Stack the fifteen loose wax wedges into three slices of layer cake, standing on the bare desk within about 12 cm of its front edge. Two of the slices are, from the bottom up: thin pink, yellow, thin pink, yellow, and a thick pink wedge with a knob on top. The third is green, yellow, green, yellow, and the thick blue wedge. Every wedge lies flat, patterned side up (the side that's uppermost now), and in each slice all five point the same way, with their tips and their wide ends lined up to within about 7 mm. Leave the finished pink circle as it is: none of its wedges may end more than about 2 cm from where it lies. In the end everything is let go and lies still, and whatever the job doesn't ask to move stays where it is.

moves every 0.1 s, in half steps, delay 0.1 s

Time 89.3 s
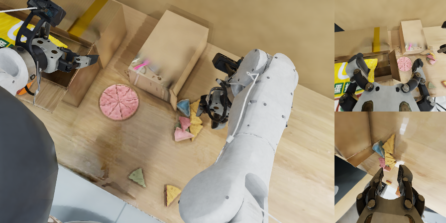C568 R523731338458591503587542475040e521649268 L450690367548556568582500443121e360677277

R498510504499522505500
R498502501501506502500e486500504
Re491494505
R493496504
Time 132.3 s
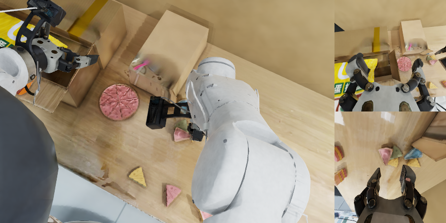C568 R518733330490599502513499599055e525614273 L450690367548556568582500443121e360677277

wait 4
R500506500500502504500
R500512500501502509500
R500516500500502512500
R500516500501502513500
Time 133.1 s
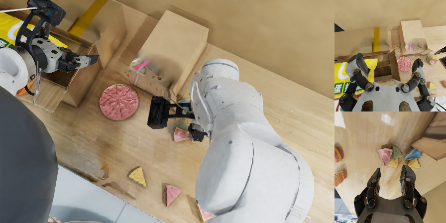C568 R517734331486599502513499599055e526615272 L450690367548556568582500443121e360677277

R500512500501502509500
R500512500
R496514500
R496516500
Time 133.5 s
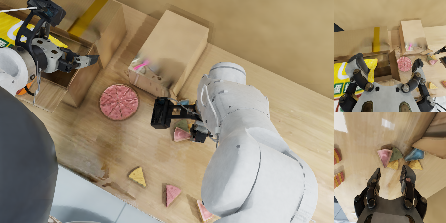C568 R517736331481598503514500599055e528619272 L450690367548556568582500443121e360677277

R497510499
R498510501
R498514501
R497514499
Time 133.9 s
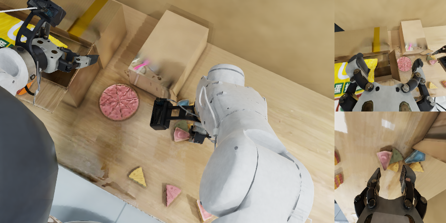C568 R517738331481598503514500599055e527621272 L450690367548556568582500443121e360677277

R497512499
R498512501
R497508499500500500480
R499504498500500500480
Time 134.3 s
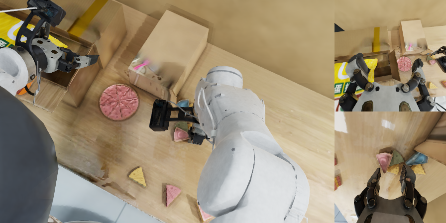C568 R516740331481598503514500599052e527623272 L450690367548556568582500443121e360677277

R500502500500500500487
R500500500500500500493
R500500500500500500493
R499502498500500500493
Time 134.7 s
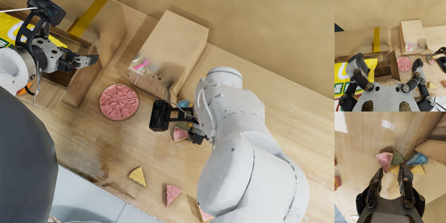C568 R516740331481598503514500599042e527623272 L450690367548556568582500443121e360677277

R501500502
R502498503
R506496506
R507496507
R508494509
R509494511
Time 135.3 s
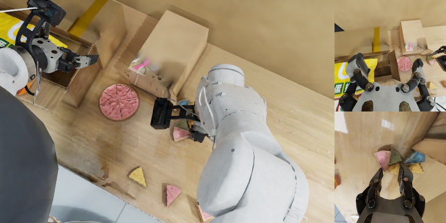C568 R517739332481598503514500599042e527622272 L450690367548556568582500443121e360677277

R507468507
R502442503
R493444476500502500490
R483462449500504500490
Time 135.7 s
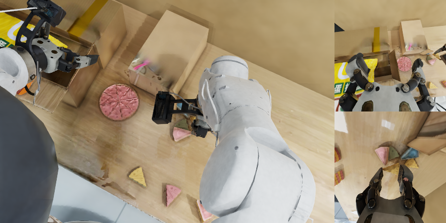C568 R518732333481598504515499599042e528617271 L450690367548556568582500443121e360677277

R476476430497506499504
R477482432500506500500
R478488429500506500490
R477492425497506499490
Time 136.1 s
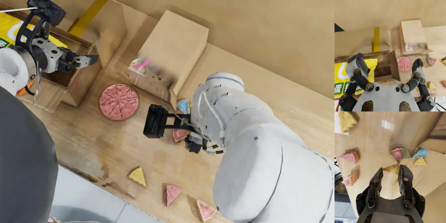C568 R514728320482598505519498598042e530604268 L450690367548556568582500443121e360677277

R484494454498504501504e515478486
R485498456498506501500e519484486
R482500443500508500490
R474502431498508501490
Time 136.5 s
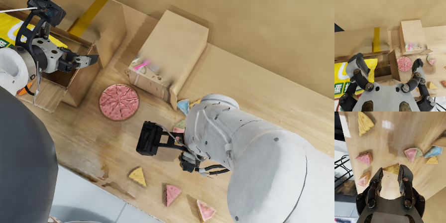C568 R511727310482598506524499597042e533598265 L450690367548556568582500443121e360677277

R483500452498504501504
R489504462498506501500
R490508469500508500490
R489508467498508501490
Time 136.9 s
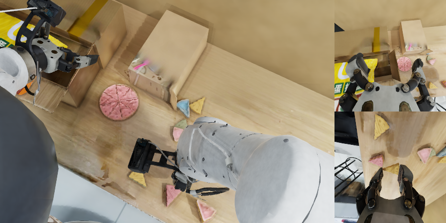C568 R507728300482598507528499596042e534595264 L450690367548556568582500443121e360677277

R492506472498508501504
R494506478498506501500
R496506482500504500490
R496506486
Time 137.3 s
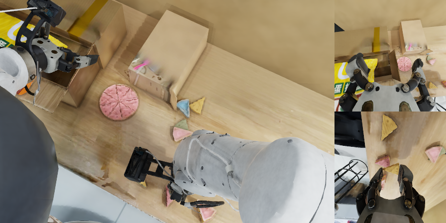C568 R505729296482598507532499595042e535595263 L450690367548556568582500443121e360677277

R496504482497504499504
R497504483
R495506484498504501490
R498504492
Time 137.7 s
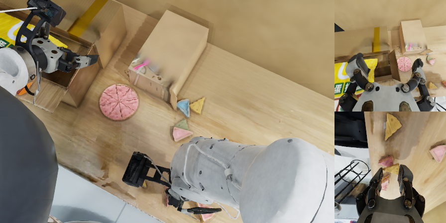C568 R505730293482598507534499594042e535595263 L450690367548556568582500443121e360677277

R499502494500502500504
hold
R501502497498500501490
hold
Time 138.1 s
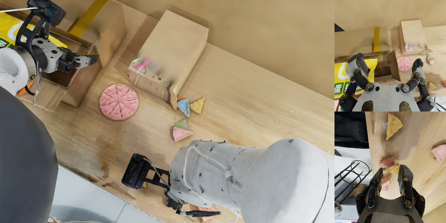C568 R504730292482598507535500594042e536595263 L450690367548556568582500443121e360677277

R501500502500500500504
hold
R500502500500500500490
R497504495
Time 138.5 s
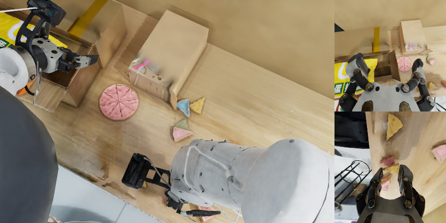C568 R504730292482598507535500594042e536595263 L450690367548556568582500443121e360677277

R493506493500500500504
R488508488
R487506487499500498490
R487506487
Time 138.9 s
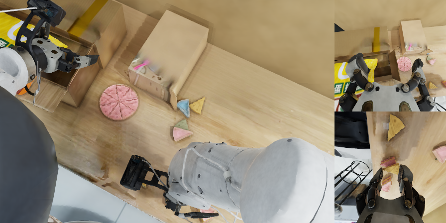C568 R503731291482598508535499594042e536596263 L450690367548556568582500443121e360677277

R489506490498500501504
R496510493
R498514497498502501490
R502514499
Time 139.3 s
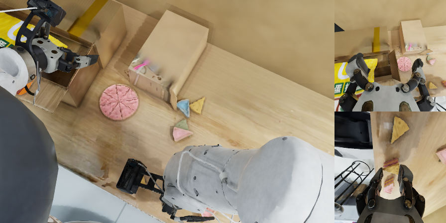C568 R502732290482598507535500594042e535597264 L450690367548556568582500443121e360677277

R503512501500500500504
R500508500
R500504500500500500490
hold
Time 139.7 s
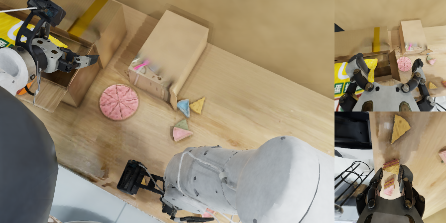C568 R502734289482598507536500593042e535598264 L450690367548556568582500443121e360677277

R501502502500500500504
R501502502500500500514
R501500502500500500514
R502500499499500498510
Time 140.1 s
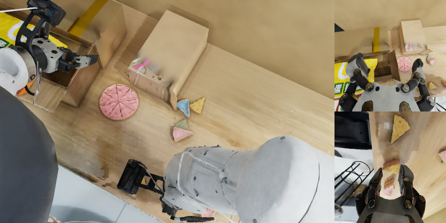C568 R502734290482598507536500593049e535598265 L450690367548556568582500443121e360677277

hold
hold
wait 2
R500490500
R503478501
